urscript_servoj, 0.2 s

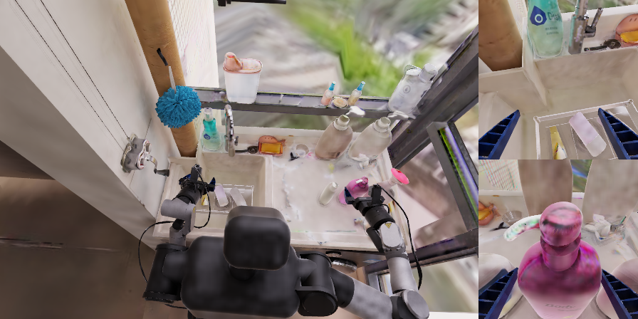R joints 27 -71 -18 -95 51 -20 30, 421 -527 115, 89 11 -44, 11 -99 -1, 101. L joints -5 8 5 -138 -165 -80 -86, 438 205 103, 81 -15 -57, -16 -99 3, 102. Camera -90 11 1187, 51 2 -86, 6 -100 2
servoj([0.4794, -1.2413, -0.3102, -1.6549, 0.8825, -0.3502, 0.5210]) # right
rq_move(2) # right
servoj([-0.0787, 0.1450, 0.0895, -2.4144, -2.8835, -1.4026, -1.5026]) # left
rq_move(0) # left

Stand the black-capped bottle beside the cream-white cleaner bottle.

servoj([0.6629, -1.1615, -0.4845, -1.7600, 0.8687, -0.4047, 0.4802]) # right
rq_move(0) # right
